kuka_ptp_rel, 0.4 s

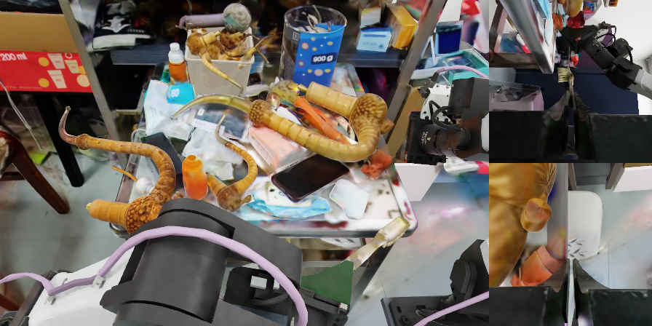R joints -11 88 29 17 -12 0, 344 -321 18, 75 6 -66, -3 -99 -13, 4. L joints -103 135 40 89 -80 -96, 72 -120 50, 92 -39 -1, 1 0 100, 4. Camera -159 51 550, 67 -4 -74, -4 -100 2

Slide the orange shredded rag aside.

R: PTP_REL {A1 0.45, A2 -0.43, A3 -0.54, A4 0.09, A5 0.33, A6 0.31}
R: GRIP(4.9)
L: GRIP(0.0)
